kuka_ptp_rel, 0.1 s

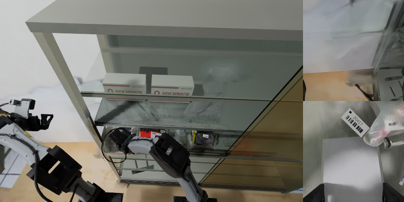R joints 58 122 78 -16 29 38, 328 142 17, 64 12 -76, 21 -98 2, 58. L joints 64 92 95 -59 48 49, 275 511 294, 83 1 -55, 0 -100 -1, 98. Camera -123 -14 877, 66 2 -75, 5 -100 1

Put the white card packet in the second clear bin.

R: PTP_REL {A1 0.38, A2 -0.68, A3 -1.25, A4 1.30, A5 0.82, A6 -1.23}
R: GRIP(53.6)
